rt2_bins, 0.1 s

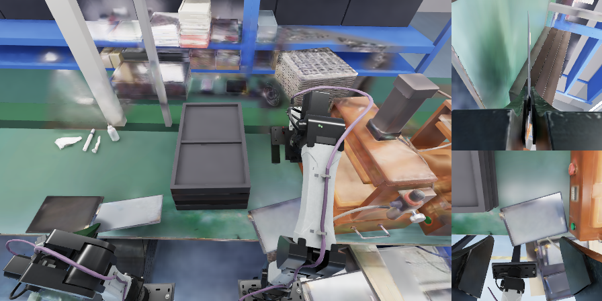R 292 -267 336, 56 -4 -83, -4 -100 2, 87. L 201 378 103, 93 -6 -35, 36 5 93, 3. Camera -126 -49 865, 66 -3 -75, -4 -100 1

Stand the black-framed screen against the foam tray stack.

0 128 128 128 128 128 128 0 128 129 130 130 128 128 254
